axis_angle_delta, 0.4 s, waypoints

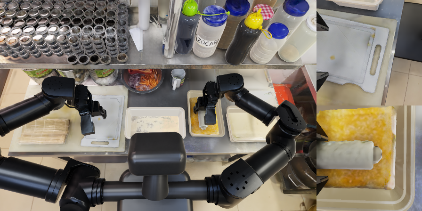R 400 -257 74, -1 -1 -100, 3 100 -1, 55. L 330 278 174, 0 0 -100, -18 98 0, 66. Camera -16 3 1067, 41 -2 -91, -1 -100 2

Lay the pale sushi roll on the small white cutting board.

right position: 0.7 1.2 0.2; rotation: 0.85 -0.47 -0.24 0.8; gripper: 5.6
left position: 0.0 -0.1 0.0; rotation: 0.93 -0.24 -0.28 0.2; gripper: 6.7
